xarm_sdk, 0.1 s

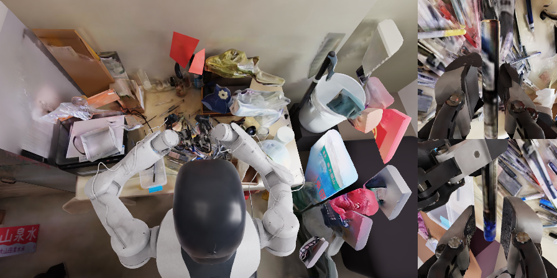R 451 43 174, 16 65 -74, 12 -76 -64, 25. L 509 69 153, 44 -43 -79, 14 -84 53, 15. Camera 55 -13 1265, 35 -2 -94, -7 -100 -1
right.set_servo_cartesian([450.5, 42.5, 174.0, -139.0, -11.5, -0.6])
right.set_gripper_position(173)
left.set_servo_cartesian([509.3, 69.4, 152.6, 145.9, -18.2, 21.2])
left.set_gripper_position(104)

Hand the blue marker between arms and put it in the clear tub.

right.set_servo_cartesian([474.6, -3.3, 168.0, -145.5, -15.4, 3.4])
right.set_gripper_position(179)
left.set_servo_cartesian([494.8, 92.6, 155.7, 148.7, -19.6, 21.8])
left.set_gripper_position(0)
